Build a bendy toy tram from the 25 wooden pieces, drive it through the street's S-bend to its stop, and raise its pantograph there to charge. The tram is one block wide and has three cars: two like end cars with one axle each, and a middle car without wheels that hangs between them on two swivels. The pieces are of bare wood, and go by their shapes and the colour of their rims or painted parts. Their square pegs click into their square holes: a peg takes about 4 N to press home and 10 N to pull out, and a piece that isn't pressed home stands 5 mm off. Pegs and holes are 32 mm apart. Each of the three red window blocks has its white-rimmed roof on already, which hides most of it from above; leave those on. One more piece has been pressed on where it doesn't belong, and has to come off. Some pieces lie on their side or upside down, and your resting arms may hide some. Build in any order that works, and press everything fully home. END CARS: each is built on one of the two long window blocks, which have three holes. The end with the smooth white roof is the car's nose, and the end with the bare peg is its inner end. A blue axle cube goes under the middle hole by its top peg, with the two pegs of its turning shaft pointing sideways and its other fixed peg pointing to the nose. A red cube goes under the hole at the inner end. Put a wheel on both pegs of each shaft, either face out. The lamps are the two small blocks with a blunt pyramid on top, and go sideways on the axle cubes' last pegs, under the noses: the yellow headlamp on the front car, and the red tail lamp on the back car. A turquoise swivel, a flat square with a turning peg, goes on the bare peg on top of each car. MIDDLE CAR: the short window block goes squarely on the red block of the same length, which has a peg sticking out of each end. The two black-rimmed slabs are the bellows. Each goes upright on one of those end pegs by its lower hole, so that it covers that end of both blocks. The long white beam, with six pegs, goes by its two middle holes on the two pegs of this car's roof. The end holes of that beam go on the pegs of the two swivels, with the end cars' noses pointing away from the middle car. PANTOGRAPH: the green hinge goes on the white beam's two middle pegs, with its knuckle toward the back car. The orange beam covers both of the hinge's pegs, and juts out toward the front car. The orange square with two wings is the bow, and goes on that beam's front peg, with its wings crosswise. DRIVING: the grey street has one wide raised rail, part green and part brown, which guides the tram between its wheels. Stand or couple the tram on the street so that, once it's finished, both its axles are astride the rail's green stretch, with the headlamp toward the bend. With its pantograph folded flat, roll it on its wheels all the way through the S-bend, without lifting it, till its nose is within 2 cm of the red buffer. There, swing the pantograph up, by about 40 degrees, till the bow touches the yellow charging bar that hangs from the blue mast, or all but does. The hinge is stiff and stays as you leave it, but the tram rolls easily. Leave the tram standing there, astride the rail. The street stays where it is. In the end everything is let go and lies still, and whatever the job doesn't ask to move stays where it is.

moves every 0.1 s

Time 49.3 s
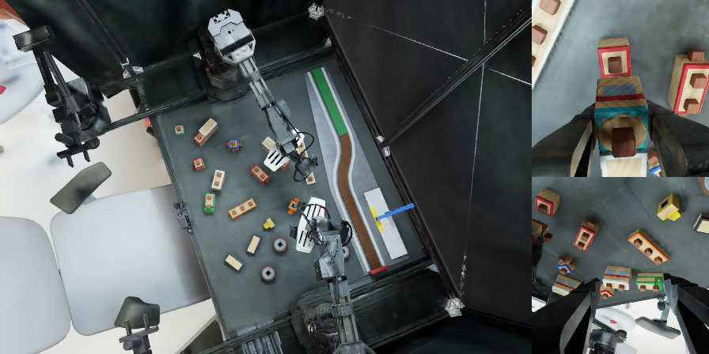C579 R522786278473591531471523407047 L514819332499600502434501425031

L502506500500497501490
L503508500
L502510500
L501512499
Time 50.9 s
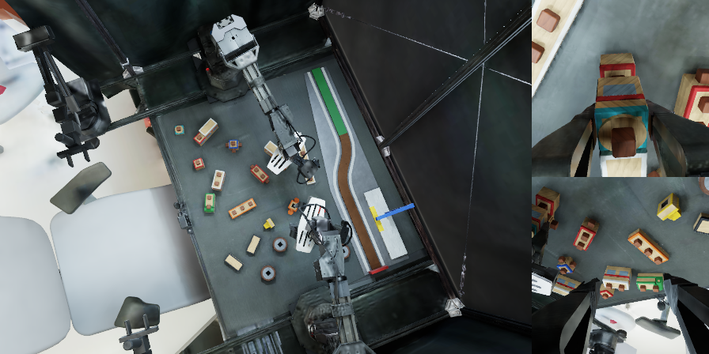C579 R522786278473591531471523407047 L516826331500600501436501423031

L499507501
L499506501
L499506501
L498507501
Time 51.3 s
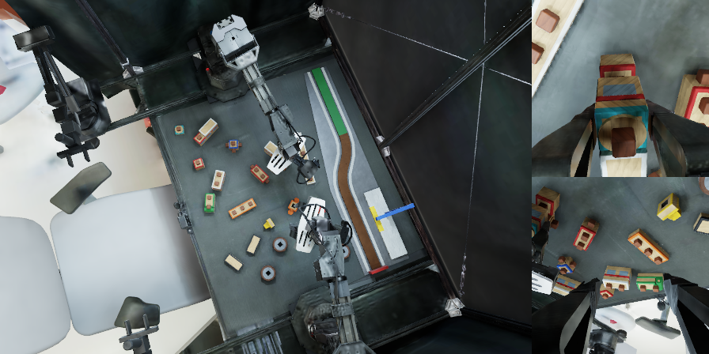C579 R522786278473591531471523407047 L516826331499600501436501423031

L499507501
L499505500
L499506501
L498508502
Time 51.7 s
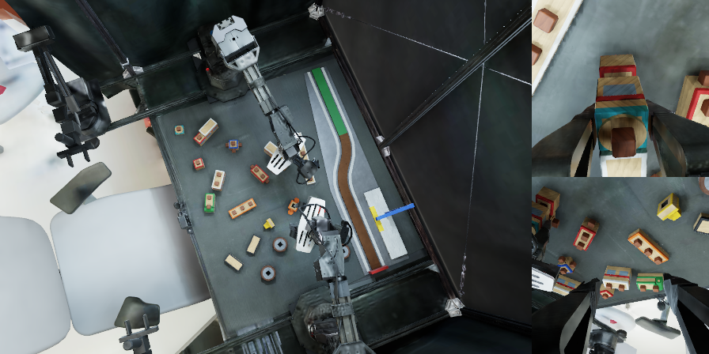C579 R522786278473591531471523407047 L516827331499600502436501423031

L498510502501499501490
L498511502502499501490
L497511503502500502490
L497510502502500502490
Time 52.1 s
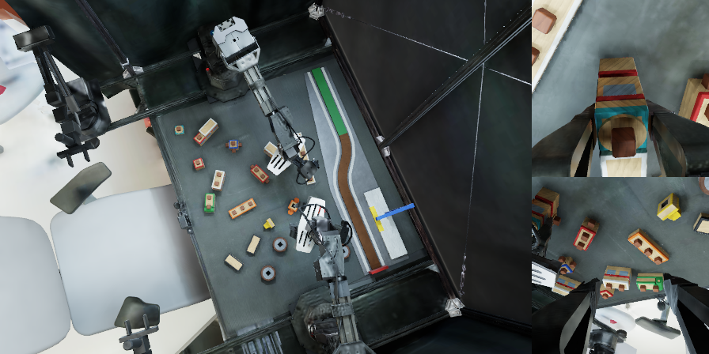C579 R522786278473591531471523407047 L516829331499600502437501423031

L497512504503500502490
L496511504503500502490
L496508504
L496507503
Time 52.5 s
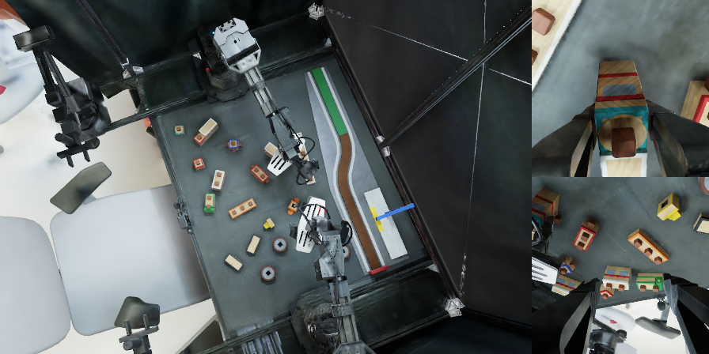C579 R522786278473591531471523407047 L516830331498600502437501423031

L498504502501500501490
L499501500
L499499499500500500490
L500499499
L500498498
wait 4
L500499498
L500499498
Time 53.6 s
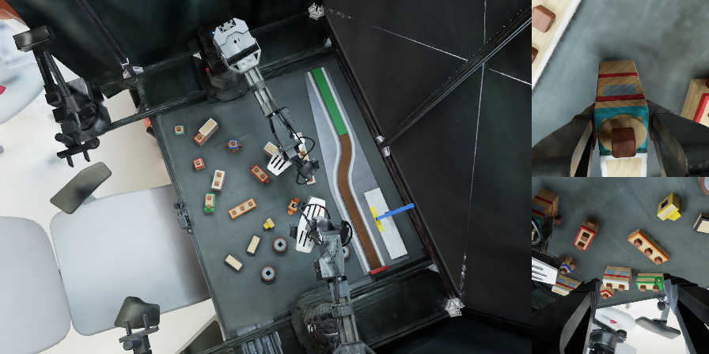C579 R522786278473591531471523407047 L516830332498600503437501422031

hold
L501499498
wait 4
R491515496496493492500 L501490500
R482528493492486485500 L501480500
R469543487489476474500 L500474500
R464551484488470467500 L500471500
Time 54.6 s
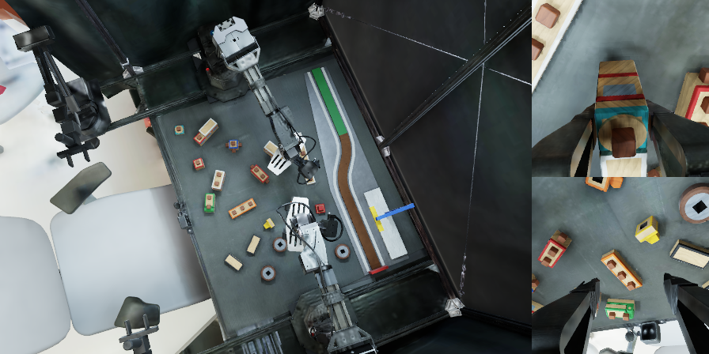C579 R515797275489598517495517402047 L516826332498600504437502422031

R462550483492466462500 L500480500
R463547484496465460500 L500488500
R466537488501468463500 L500493499
R468529491505471468500 L500494499
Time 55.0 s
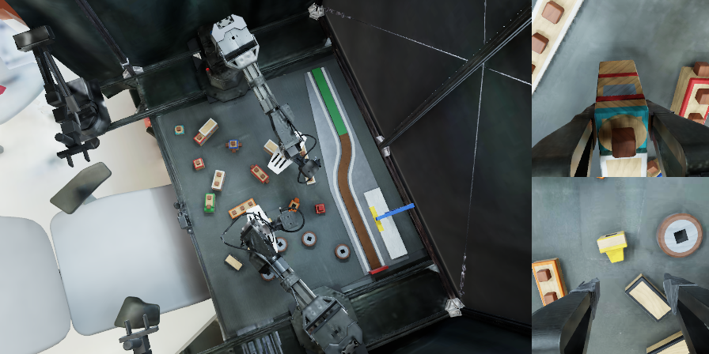C579 R502813269527595515541503409047 L516823332498600504437501422031

R478522498506479476500 L500494499
R486518502507485483500 L499495500
R498516508506494491500 L499497500
R505516511505499496500
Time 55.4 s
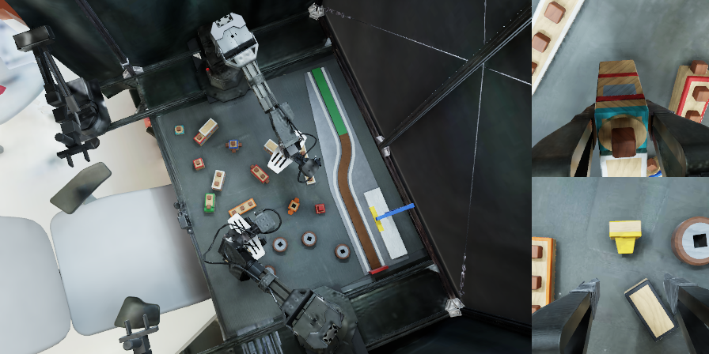C579 R497821270540588527556500417047 L516821331498600503437501422031

R508511508503501498500
R508505504
R508501501
R507501500
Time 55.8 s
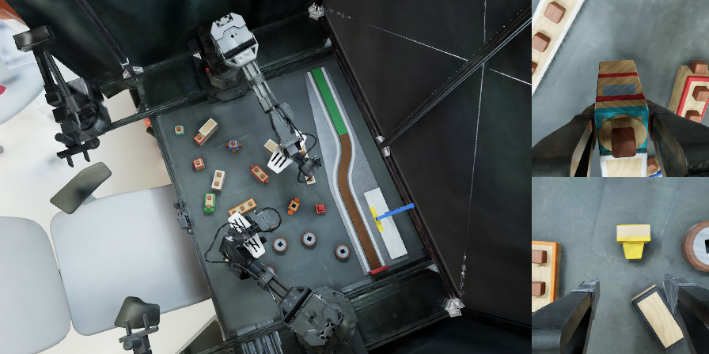C579 R497823271540587528557501418047 L516821331498600503437501422031

R506500500
R506500500
R506500500
R504500500
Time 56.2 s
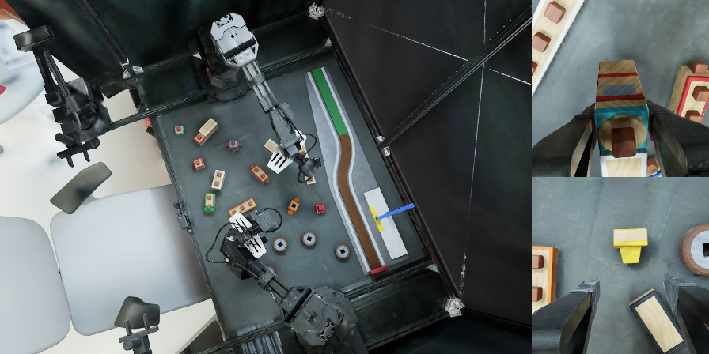C579 R498823271541587528556500417047 L516821331498600503437501422031

R502499500
hold
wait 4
R505508503
R510517507
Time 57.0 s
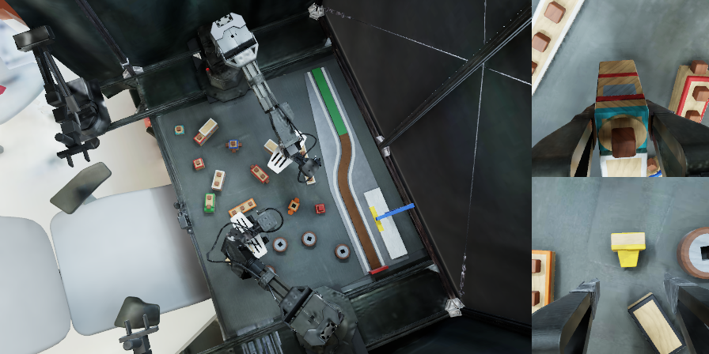C579 R499824272541587528556501417047 L516821331498600503437501422031

R514525510
R515530510
R512528508
R510526506
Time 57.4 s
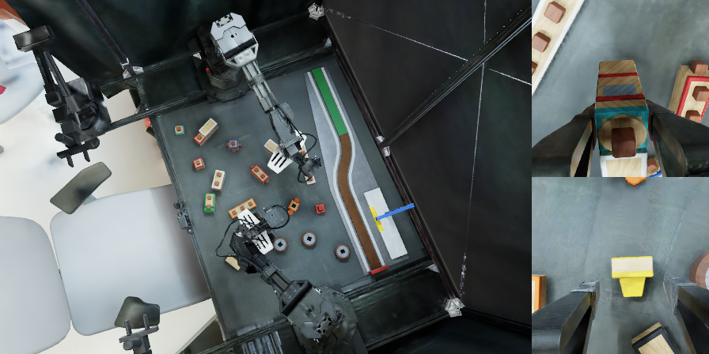C579 R504832275541587528555501417047 L516821331498600503437501422031

R506516503
R503509501
R502505500
R501504500
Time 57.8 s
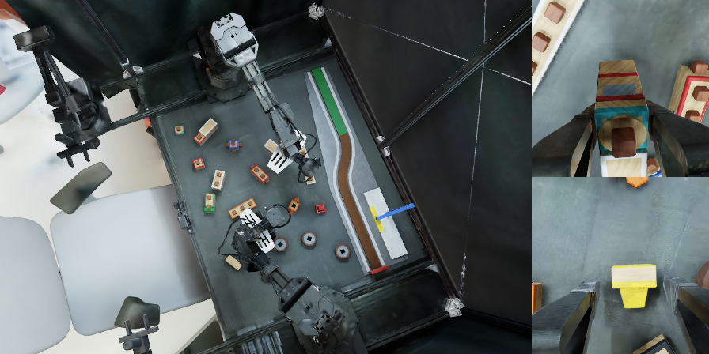C579 R505834276541587528555501417047 L516821331498600503437501422031

R501504499499501499460
R501504499499501499460
R500503500499500499467
R500503500499500500470
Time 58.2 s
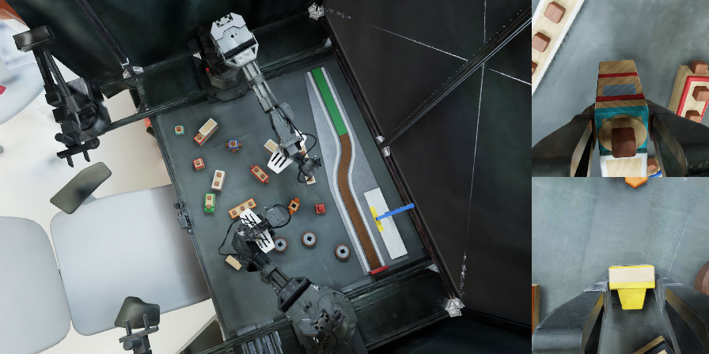C579 R505835276541587528555501417030 L516821331498600503437501422031

R500502500499500500470
R500502500499500500470
R500502500
R500502500
R500502500
R500502500
R500502500
R500502500
R500502500
R500502500
R500489500
R500476500500500500490
R502468497499493495490 L498489491496487503490
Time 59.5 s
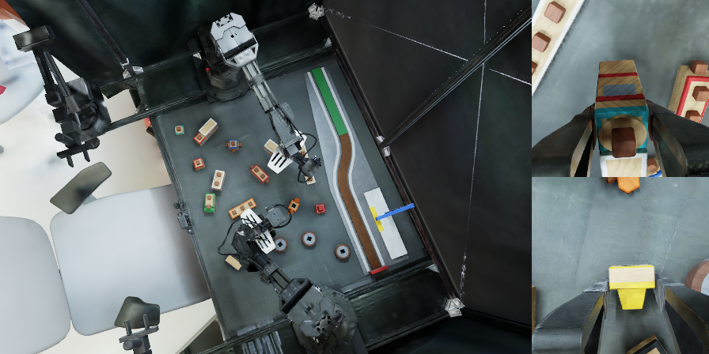C579 R507831275543586527556498417030 L516821331498600502439500421031

R501466494498485490490 L497476482492473506490
R504467488493473479490 L495458472487458511490
R504467483490464472490 L496446466484450514490
R505467481489459465490 L493443462486447520490
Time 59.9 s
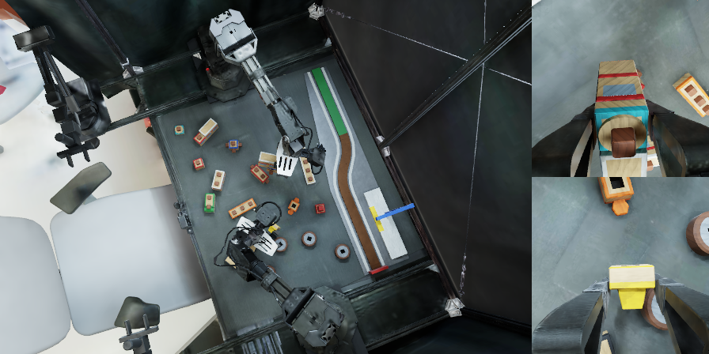C579 R509821271555576534576472442030 L513807320488598484489483402031

R507467482488457461490 L489443458487447524490
R506464484488458458490 L483452455491449530490
R505461486489460456490 L480457452493451533490
R500456487491463455490 L478468450498455538490
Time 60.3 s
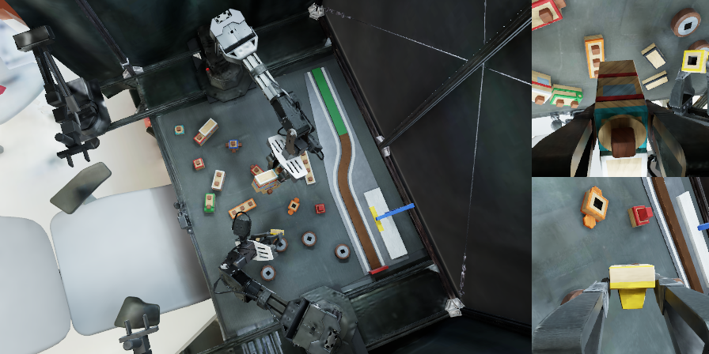C579 R512809266566552555566426491030 L507790304473588460559483421031

R497453487492464453490 L475476448502457541490
R491449485494467451490 L471481448507461545490
R487446483497469449490 L469483448509463546490
R482443479500473447490 L470484453511468545490
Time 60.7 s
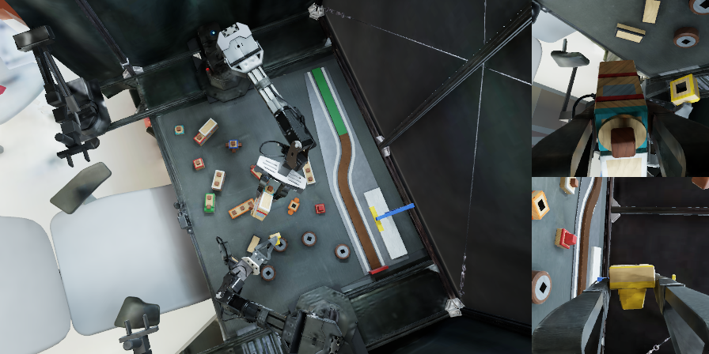C579 R508792261560518578507402517030 L498782287454572448588529463031

R478441474503475446490 L472485457512472543490
R477444471506480450490 L478488467510480535490
R477448470508484455490 L483490475509486528490
R481460476508490465490 L490495485505492517490
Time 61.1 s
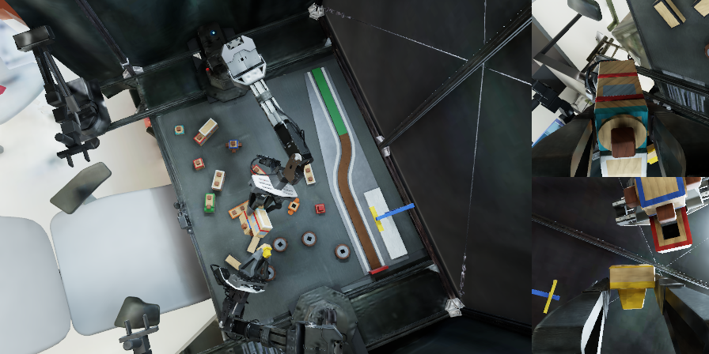C579 R500774252540483590446416509031 L491777276443559442576565492031

R484470482507493474490 L495498493502497508490
R487484496504497484490 L497500496500500504490
R489493506502499491490 L498501497
R492498506501500496490 L498502497
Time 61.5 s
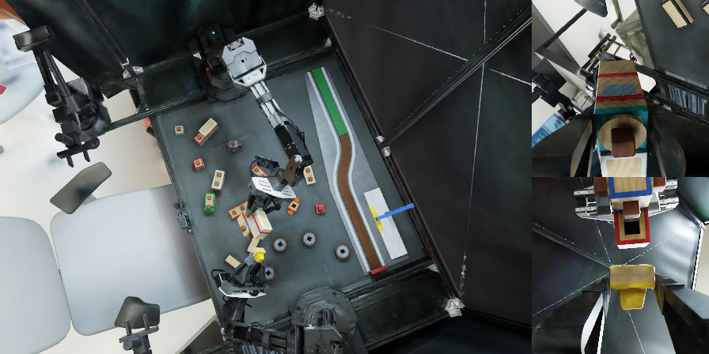C579 R496769251532472591430428503031 L490777275442557442573568493031

R496499504 L499501498
R496499500 L498502498
R497499500 L499500499
R497499500
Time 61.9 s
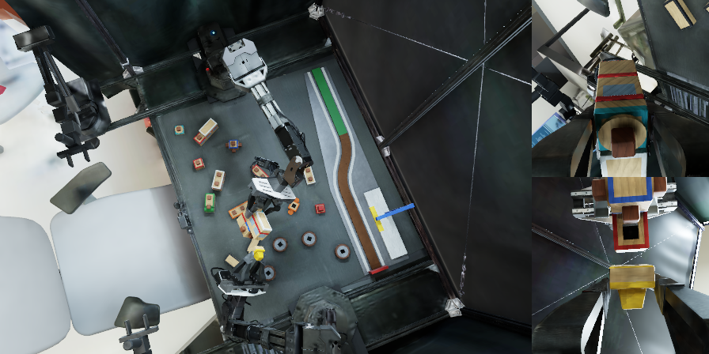C579 R495769251532472590430429503031 L490777275441556442572569493031

R497499500
R498499500
hold
hold
